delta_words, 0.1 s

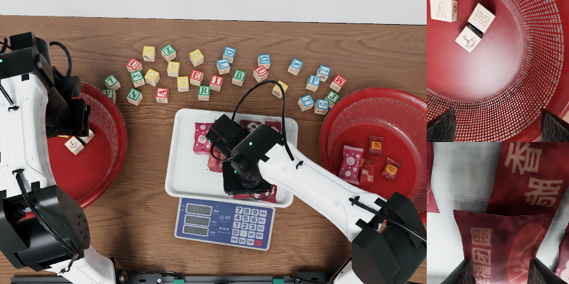R 100 815 197, 1 100 -3, 100 -1 5, 37. L -276 728 292, 0 100 0, 100 0 1, 63. Camera 913, 4 94 35, 100 -4 0

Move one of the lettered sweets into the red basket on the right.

R right 33 up 58 near 8 tipaway 2 tipleft 1 close 6 L right 0 close 1
